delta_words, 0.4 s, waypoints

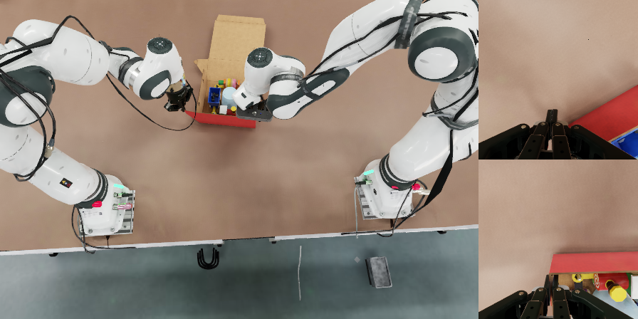R 50 1060 522, 0 100 -1, -99 1 13, 6. L -237 1059 552, -1 100 -4, 67 4 74, 3. Camera 1139, -1 95 31, 100 1 0

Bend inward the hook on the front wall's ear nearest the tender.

R right 0 close 6 L right 4 away 5 cw 11 tipright 1 close 3
